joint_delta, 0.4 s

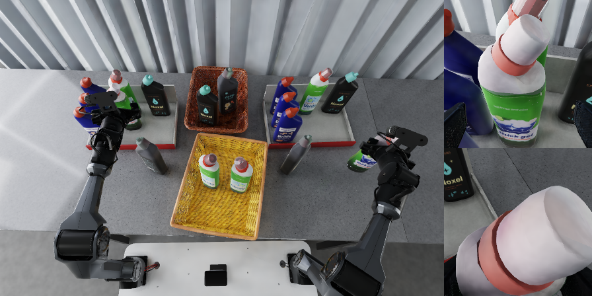R joints -35 78 -73 6 40 -11, 331 -516 230, 70 -37 -61, -47 -88 0, 66. L joints -2 97 -83 30 27 -35, 499 327 219, 84 21 -51, 23 -97 -4, 91. Camera -4 -8 926, 44 -1 -90, -2 -100 1

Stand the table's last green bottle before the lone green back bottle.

R625606321477569558459 L386371531490634600499
